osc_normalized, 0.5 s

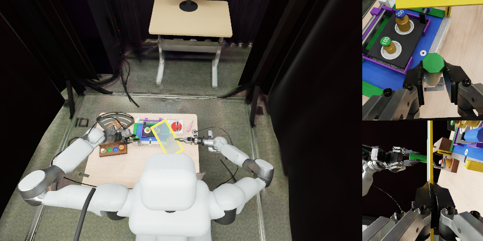R 451 -1 165, 6 100 -5, 21 -6 -98, 3. L 444 252 179, 32 -61 -73, -89 -45 -2, 20. Camera -104 -27 1366, 51 0 -86, 3 -100 2

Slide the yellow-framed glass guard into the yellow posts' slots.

[0.085, 0.349, 0.134, -0.187, -0.181, 0.076, 1.00, -0.269, 0.197, -0.156, -0.001, 0.007, 0.019, 0.87]
